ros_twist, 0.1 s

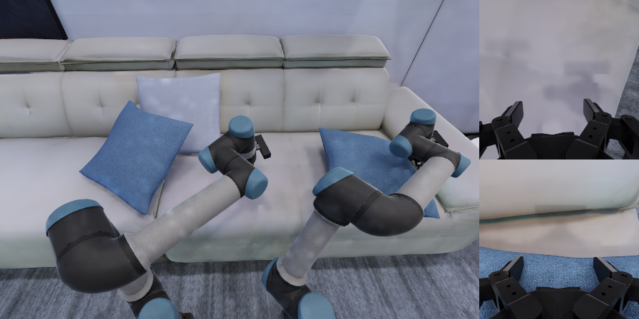R 510 -799 110, 0 -38 -93, -99 9 -4, 85. L 455 -57 160, 25 -11 -96, -93 -30 -20, 75. Camera -200 0 850, 73 -2 -69, -3 -100 0

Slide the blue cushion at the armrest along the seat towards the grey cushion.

right_twist: {linear: {x: 0.000, y: 0.062, z: 0.000}, angular: {x: 0.00, y: 0.00, z: -0.08}}
right_gripper: {position: 0.085}
left_twist: {linear: {x: 0.030, y: -0.035, z: -0.001}, angular: {x: -0.01, y: -0.04, z: -0.05}}
left_gripper: {position: 0.075}
